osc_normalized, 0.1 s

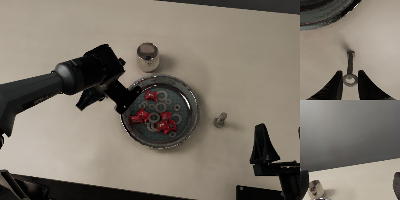R 180 -257 249, 98 20 4, 20 -93 -31, 100. L 295 157 98, 21 25 -94, -86 51 -6, 18. Camera -13 -19 741, 42 6 -91, 13 -99 0

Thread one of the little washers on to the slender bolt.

[0.000, 0.000, 0.000, 0.000, 0.000, 0.000, -1.00, 0.013, 0.014, -0.014, -0.002, -0.001, 0.006, 0.76]
